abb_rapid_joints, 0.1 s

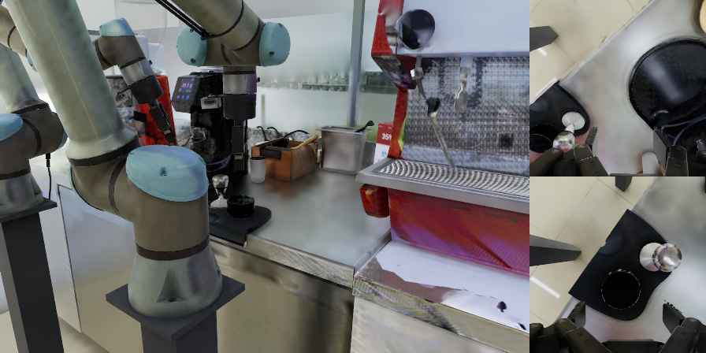R joints 90 -107 134 -117 -90 55, 324 -197 137, 0 1 -100, 81 59 0, 87. L joints 27 -110 139 -142 -82 -21, 331 61 175, 30 -25 -92, 64 76 0, 65. Camera -353 -775 370, 77 57 -28, 60 -80 0
T_ROB_R: MoveAbsJ [89.8,-106.9,133.7,-117.1,-90.3,54.6], vmax, fine, tool0;
T_ROB_R: g_MoveTo 87.2;
T_ROB_L: MoveAbsJ [27.0,-109.6,139.1,-141.8,-81.8,-20.5], vmax, fine, tool0;
T_ROB_L: g_MoveTo 64.5;

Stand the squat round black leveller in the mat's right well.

Stop;
